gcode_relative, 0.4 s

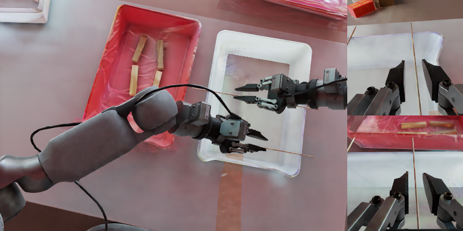R 470 -135 82, -1 87 -49, 100 2 0, 21. L 355 -215 82, 3 -87 -49, -100 -3 -1, 21. Camera 137 -40 1004, 26 5 -97, 21 -98 0

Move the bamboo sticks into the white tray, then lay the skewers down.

T1 G91 G1 X0.8 Y6.3 Z-0.3 A0.0 B0.0 C0.0 S22.4
T2 G91 G1 X-1.0 Y-4.5 Z-0.5 A0.0 B0.0 C0.0 S21.6
